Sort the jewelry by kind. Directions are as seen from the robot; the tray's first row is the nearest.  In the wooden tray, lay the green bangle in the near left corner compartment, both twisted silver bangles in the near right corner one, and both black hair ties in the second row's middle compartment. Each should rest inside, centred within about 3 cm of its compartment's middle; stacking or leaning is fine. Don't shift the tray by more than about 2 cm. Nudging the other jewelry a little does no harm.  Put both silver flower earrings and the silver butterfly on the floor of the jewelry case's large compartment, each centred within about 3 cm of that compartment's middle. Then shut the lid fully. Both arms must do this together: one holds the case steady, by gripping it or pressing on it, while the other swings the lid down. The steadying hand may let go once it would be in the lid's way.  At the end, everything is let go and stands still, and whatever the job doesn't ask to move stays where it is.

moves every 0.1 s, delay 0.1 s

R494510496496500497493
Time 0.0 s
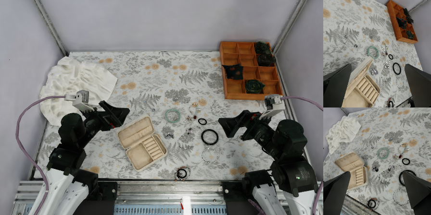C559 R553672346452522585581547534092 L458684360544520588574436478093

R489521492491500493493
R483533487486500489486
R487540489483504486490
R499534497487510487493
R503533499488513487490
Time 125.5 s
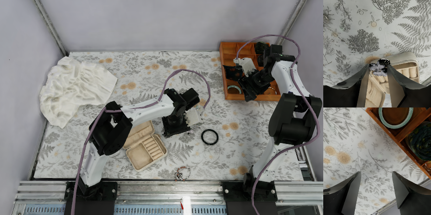C559 R591716396474593525574502568054 L504732358508600501522499402032

L497485499
L497485499
L498485500
L500486501
L502488502
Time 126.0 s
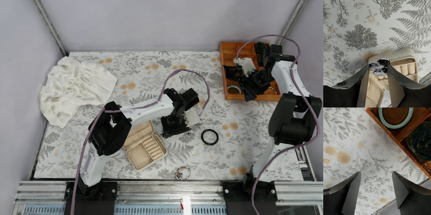C559 R591716396474593525574502568054 L502730357507600500522498402032

L503492503
L503497503
L502500503
L501501502
L500502502
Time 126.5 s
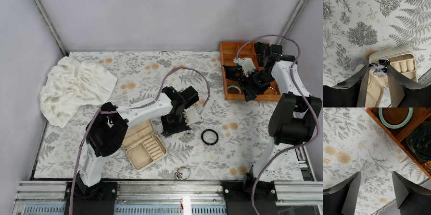C559 R591716396474593525574502567054 L503727357509600501522499402032

L500502502
L500502501
L500502501
L501502501
L501502501
L501502501
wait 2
L496500497500505499500
L491498494500510499500
L483496489499517498500
L476492484499522497500
L475489482498526494500
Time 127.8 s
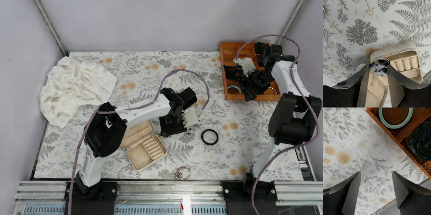C559 R591716396474593525574502567054 L500728356508600500513499401032

L476489480498528493500
L478493479497530492500
L478498478496530493500
L478501478496530493500
L478502478496530493500
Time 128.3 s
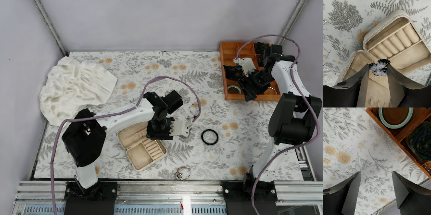C559 R591716396474593525574502567054 L489724350512599496482499402032

L479503478496530493500
L480503478495531493500
L480506477495531494500
L477510475495531494500
L476514473494530495500
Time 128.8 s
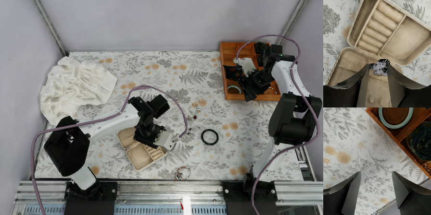C559 R591716396474593525574502567054 L480724345516598490450499413032

L477516474494529495500
L484515479494525495500
L489515481494521495500
L494517485495514496500
L498519487495508496500
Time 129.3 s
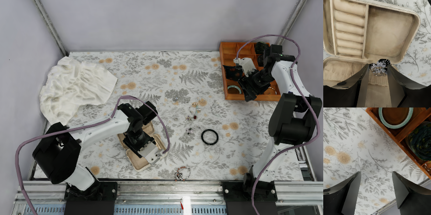C559 R591716396474593525574502567054 L472729340515598483428499431032

L500520488496504497500
L501520490496502498500
L501519490496501498500
L501518490495501499500
L500519489494501499500
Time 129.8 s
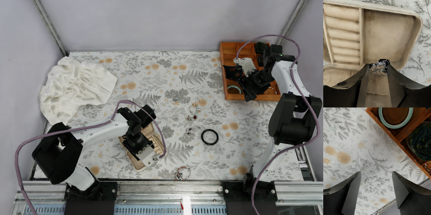C559 R591716396474593525574502567054 L472733340516597484424502435032

L499519488494501500500
L498519487493501500500
L498518487493500500500
L498515487493500500500
L498513487493500501500
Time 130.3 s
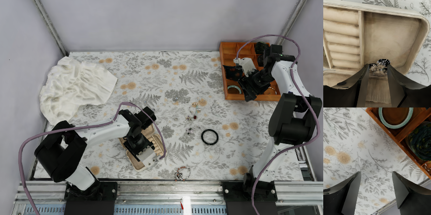C559 R591716396474593525574502567054 L472737341517597484424503435032

L497512486494500501514
L497512486494500501509
L497512486493500501507
L497510486493500501500
L497509487494500501500
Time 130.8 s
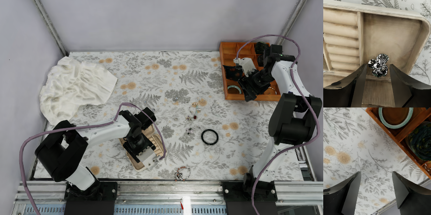C559 R591716396474593525574502567054 L472738340517597483424502435041

L499505490496500500500
L500501494
L502499498
hold
hold
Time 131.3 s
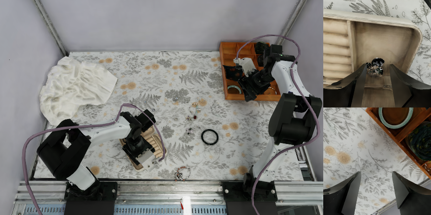C559 R591716396474593525574502567054 L472740337517596479424499435041

hold
R487503494500499501500 L500486501
R473506488501497501500 L500474501
R471507487501497501500 L501471502
R464506482501497501500 L501465501
R464501485504498501500 L498465499
R461503483504498501500 L496464498
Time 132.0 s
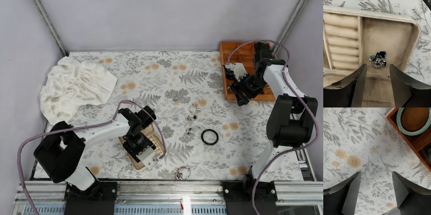C559 R582720392472594522571505571054 L473734338518596480424501435041

R470502486504498500500 L496472498
R470503488504499500500 L493473499499496500500
R470505487504499501500 L490474500498493499500
R463507483503499501500 L489469502498489497500
R470504487503499501500 L492474503499490497500
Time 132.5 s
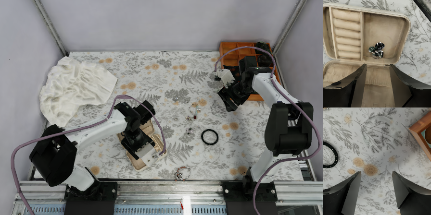C559 R569722386471593522567504574054 L472725338518596479425500433041

R470503488504499501500 L491473503498488496494
R471504488504500501500 L490473503497486496494
R465507483504499501500 L488469505497482495495
R471504486503499501500 L491474504498486496500
R471504487504499501500 L491473502498486495495
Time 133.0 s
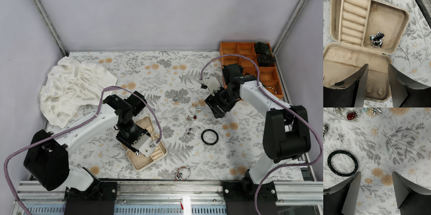C559 R555725379469593521563504577054 L469717341526595481436502423035

R471505488504500501500 L490473502497485495500
R465507484504499501500 L488470504497482494500
R471505487503499501500 L491474504498486495500
R471504488503500502500 L491475502498486495500
R471505489504501502500 L490476502497485495500
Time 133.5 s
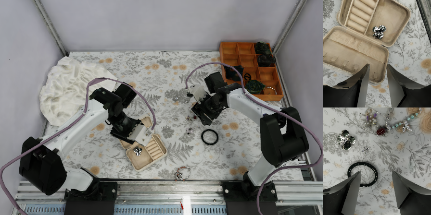C559 R543728374467592520559504581054 L466709343534592484450504413031

R465508485504500501500 L487473505497482494500
R471506486503499501500 L490477504498486495500
R471506488503500502500 L488476505498484493494
R472509489503501502500 L486476505497482493494
R476510489 L486478506497483493494
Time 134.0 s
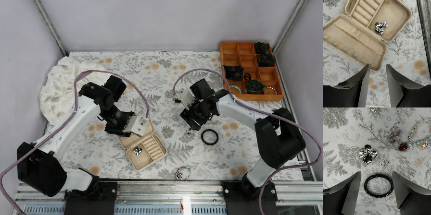C559 R531730369465591521556502583054 L462703345542590488466503406028

R483510490 L483476510498480492495
R495509496 L480477511497479491495
R502509499 L473478515497475490493
R505509499 L469480518497474489500
R505510498 L469487518496474489494
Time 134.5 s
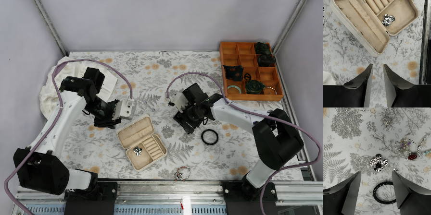C559 R524730366463590523555501583054 L453697351552586498493502400019

R505508499 L469492519496474489500
R503505500 L469498521495475489494
L468501523495475488500
L469504524496474488495
L471506524497474489500
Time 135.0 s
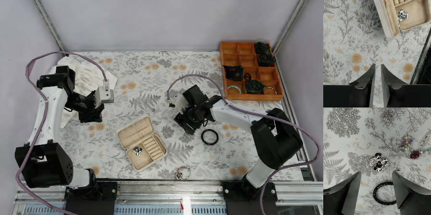C559 R525732366465591523557501582054 L439697358559580511527494404011

L482503519500482492500
L485505517500484492500
L486508515499485492500
L484509515499484492500
L486508513499486494500
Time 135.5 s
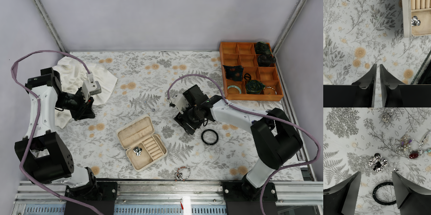C559 R526732366465591523557501582054 L431700363562575524548488413007

L489506512500488495495
L491505511500490495495
L491505510500491495500
L490506509500491496500
L491506508500492496500
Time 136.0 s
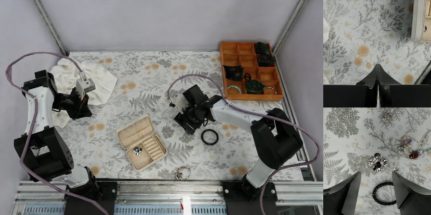C559 R526732366465591523557501582054 L427702366562573530558484420000

L491505508500492496500
L492504508500493496500
L494503506500494497500
L496502504501496497500
L498501503501497498500
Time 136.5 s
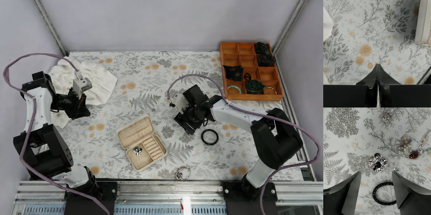C559 R526732366465591523557501582054 L425704368561572533562482424000

L498500503501498498500
L498499503
L498499503
L498499502
L498500502
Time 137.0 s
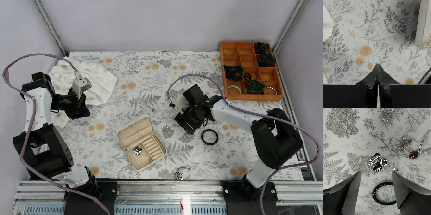C559 R526732366465591523557501582054 L425704368561571534563482425000

hold
hold
hold
hold
hold
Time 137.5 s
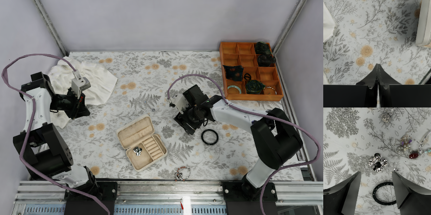C559 R526733366465591523557501582054 L425704369562570535564482425000

R500509500
R501516501
R501520502
R498520506
R496517508
R494514508502499502500
R494512508502499502500
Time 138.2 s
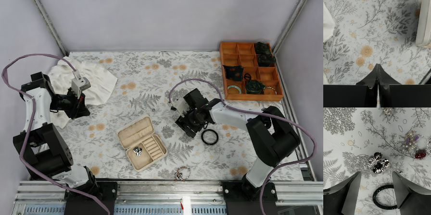C559 R527739365467592521558502582054 L425704369562570535564482425000

R495511507502499502500
R495509506502498502500
R495509505
R495510505
R495509505
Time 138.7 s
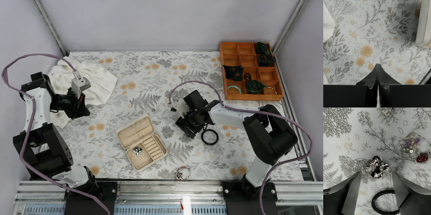C559 R527741365466592522558502582054 L425704369562570535564482425000

R495507504
R495504505
R495503505
R495504505
R495503505
R495503505
R495503505
R495503505
R495503505
R495503505
R495503505
R495503504
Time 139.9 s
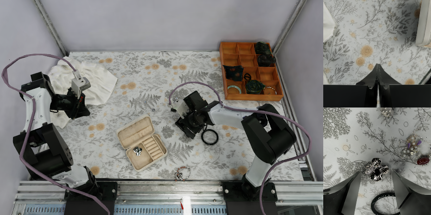C559 R527743366466591522557502582054 L425704369562570535564482425000

R496503502
R497503501
R498503501
R498503500
R498503500
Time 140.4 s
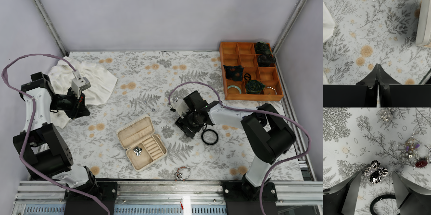C559 R526743367465591523557501582054 L425704369562570535564482425000

R499503500
R499503500
R499503499
R499503499
R499503499
R499503499
R499503499
R499503499499500500494
R499503499499500500494
R499503499499500500488
R499503498499500500488
R499503497499500500488
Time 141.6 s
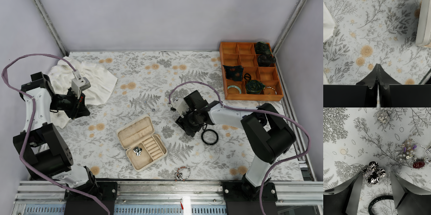C559 R527743368465590524557500582044 L425704369562570535564482425000

R498503495498500500488
R499502494498500499488
R500502493497500499488
R500502493497500499488
R500502493497500499494
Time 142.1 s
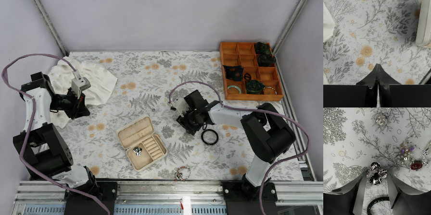C559 R526743369464590525557500582035 L425704369562570535564482425000

R500502493497500499494
R500491493497500499494
R500480493497500499504
R498468492
R497456493
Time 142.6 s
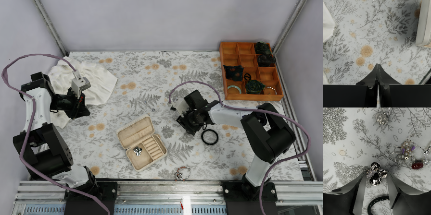C559 R527742368465591523557501582035 L425704369562570535564482425000

R488449492
R480446488
R484455488
R492466491502502500500
R502475497502504500500
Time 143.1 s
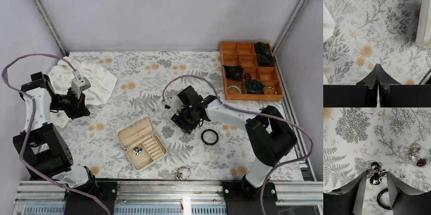C559 R521733364464591519553503585035 L425704369562570535564482425000

R505478501503505500500
R503477504504505500500
R502476504504504501500
R502478504504503501500
R501482505504503501500
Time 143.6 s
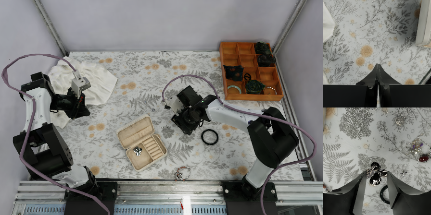C559 R521731363465592519555503584035 L425704369562570535564481425000

R501492502
hold
R501504500
R500504500
R500504500
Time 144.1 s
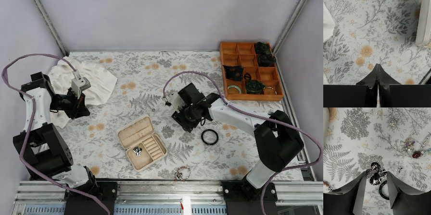C559 R522727364465591523557501582035 L425704369562570535564481425000

R499503500
R499503500
R499503500
R499503500
R500503500
R500503500
R500502501
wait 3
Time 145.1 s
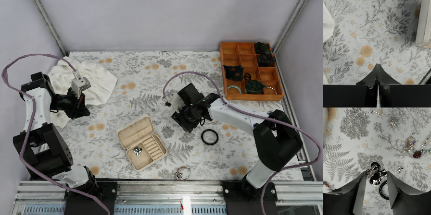C559 R522727364466591522557501582035 L425704369562570535564481425000

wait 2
R487499492501504501500
R475498484501508501500
R464497476501513501500
R459496473501516501500
R460495476501520501500
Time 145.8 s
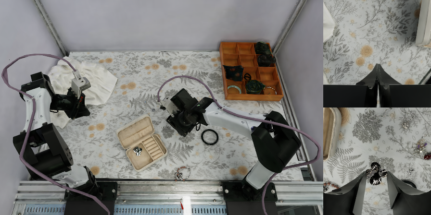C559 R515727358467591524560501580035 L425704369562570535564481425000

R474495488502518502500
R476496488502520501500
R475497486502522501500
R471497484502522501500
R467498477501520500500
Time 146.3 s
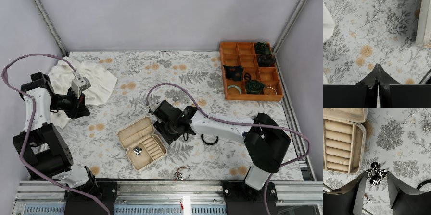C559 R502727351470590531573500568035 L425704369562570535564481425000

R470499476500520499500
R473500479501519498500
R474503477501518498500
R475506476501517498500
R474508476501517497500
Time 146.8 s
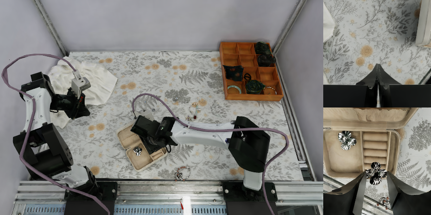C559 R485727340475590537584501554035 L425704369562570535564481425000

R475510478501517497500
R480511481502517497500
R490510487502515497500
R500511494502512497500
R504512499503508497500
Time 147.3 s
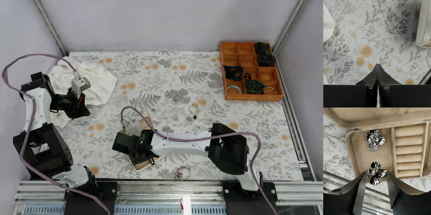C559 R475731332480590539590501543035 L425704369562570535564481425000

R506513502503506497500
R506515502503504497500
R506516501502503497500
R506514501502502498500
R508515500502501497500
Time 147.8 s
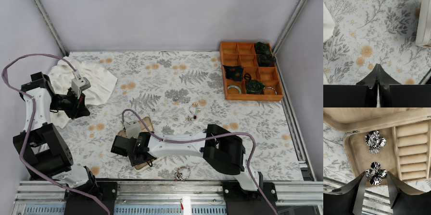C559 R474735332482590540592501538035 L425704369562570535564481425000

R509516500502501497500
R509517500502501496500
R509518500502501496500
R509515500502501496500
R510513500502501496500
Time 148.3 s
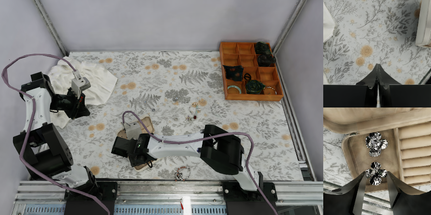C559 R474738332482590540592502538035 L425704369562570535564481425000

R510509500502501497514
R510508500502501497509
R511508499502501496507
R510507500502501496500
R509505500502501497500
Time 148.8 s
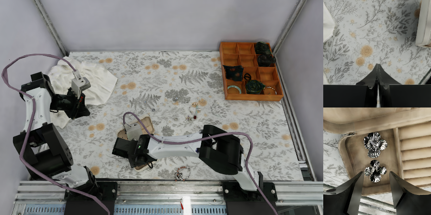C559 R474739332482590541592501538044 L425704369562570535564481425000

R507504500502501497500
R505502500
hold
hold
hold
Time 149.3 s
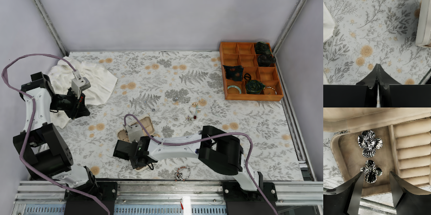C559 R476740332484589543593498537044 L425704369562570535564481425000

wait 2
R500493500500497500500
R500486500501493501500
R496484506503490501500
R491483512504487502500
R486484518504485504500
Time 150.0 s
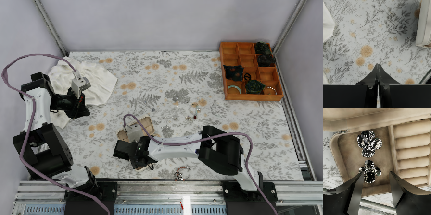C559 R476740332484589543591496540044 L425704369562570535564481425000

R481484522504485505500
R478485526504485507500
R477486526504487507500
R477487522503488507500
R479492516502490507500
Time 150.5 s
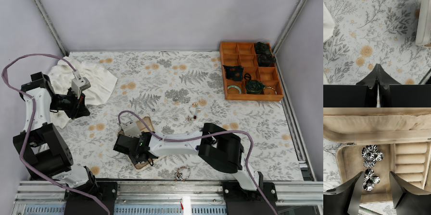C559 R474739338479587544585495552044 L425704369562570535564481425000

R481496512501492506500
R483500509500494506500
R485503506500496505500
R486502505499496505500
R488503504499497505500
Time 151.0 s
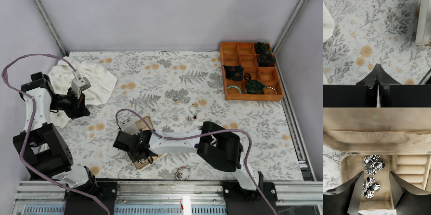C559 R472740341475586544582495556044 L425704369562570535564481425000

R488504503499497505500
R489504503499497505500
R491504503499497504500
R493503502499497503500
R493503502498497503500
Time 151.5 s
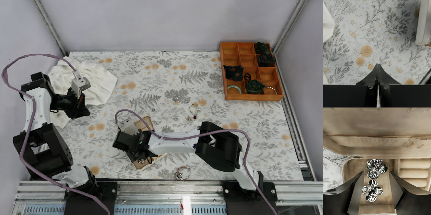C559 R471740341474585545582496557044 L425704369562570535564481425000

R493503502498497503500
R493503502498497503500
R494503502499498503500
R494503501499498503500
R494502502499499503500
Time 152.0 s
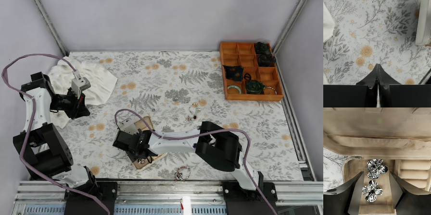C559 R470741341473586544581496558044 L425704369562570535564481425000

R494502501499499503500
R495502501499500503500
R495502501
R495502501
R495502501
R495502501
R495502501
R495502501
R495502501500500503494
R495502501500500503494
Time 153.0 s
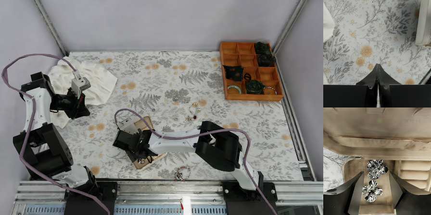C559 R470741341472586543581497559043 L425704369562570535564481425000

R495502501500500503488
R497502503500501502488
R498502503501501501488
R499502502500501501488
R498502501500501501488
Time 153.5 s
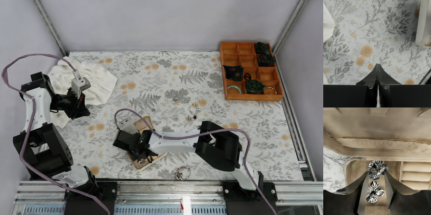C559 R469741341471586543581498559026 L425704369562570535564481425000

R498502501500500501489
R498502501500500501490
R498502501500501501494
R499502501500501501494
R499503502500501500493
